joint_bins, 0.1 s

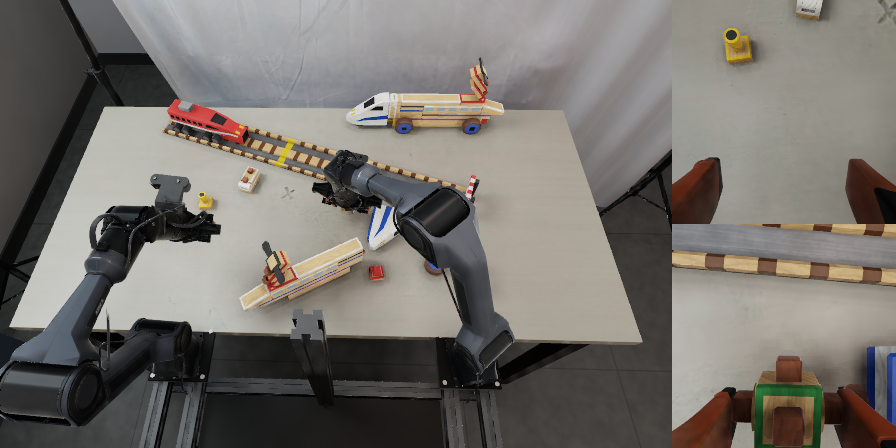R joints 33 120 -83 -13 50 63, 358 -49 53, 26 -6 -96, -26 -97 -1, 57. L joints -5 57 -36 -3 46 5, 230 277 162, 49 -5 -87, -11 -99 -1, 71. Camera -192 -49 903, 50 3 -86, 3 -100 -2

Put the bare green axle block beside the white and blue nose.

132 127 133 127 126 132 113 128 128 128 128 128 128 184
